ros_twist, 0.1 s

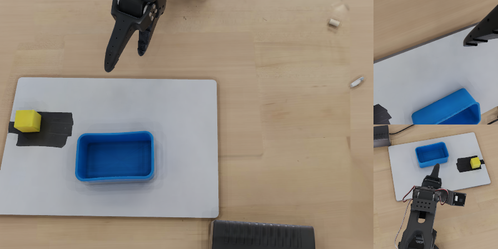R 168 -69 72, 47 -21 -85, -76 39 -52, 72. Camera 390 -1 446, -31 0 -95, 1 100 0

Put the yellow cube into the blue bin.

twist: {linear: {x: 0.116, y: -0.224, z: 0.019}, angular: {x: 0.63, y: -0.16, z: -1.74}}
gripper: {position: 0.051}
